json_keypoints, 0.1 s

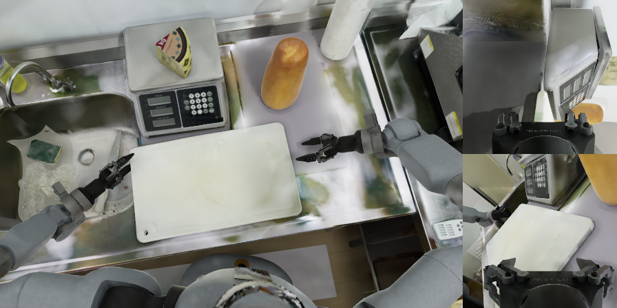R 471 -116 313, -13 89 -44, 72 -22 -65, 102. L 392 406 252, 80 -57 -19, 16 -11 98, 62. Camera 87 41 1405, 30 4 -95, 13 -99 0
{"right": {"points": [486.3, -222.3, 365.5, 426.7, -102.4, 352.4, 514.8, -129.2, 272.7]}, "left": {"points": [296.9, 474.5, 275.2, 398.9, 401.1, 292.4, 386.0, 410.4, 211.6]}}

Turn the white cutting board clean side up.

{"right": {"points": [490.5, -227.0, 353.5, 450.0, -100.3, 373.3, 513.8, -122.5, 272.0]}, "left": {"points": [297.0, 474.5, 275.5, 399.2, 401.1, 293.0, 386.0, 410.5, 211.3]}}
